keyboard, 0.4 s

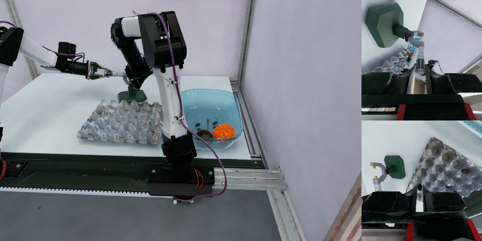R -170 421 893, 24 91 34, 34 25 -91, 12. L -324 420 1028, 96 23 18, 16 -92 36, 24. Camera 565, 0 55 84, 100 0 0

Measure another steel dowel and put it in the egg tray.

R> d10 f21 s69 k4 q3 l4 x12 L> a1 x24
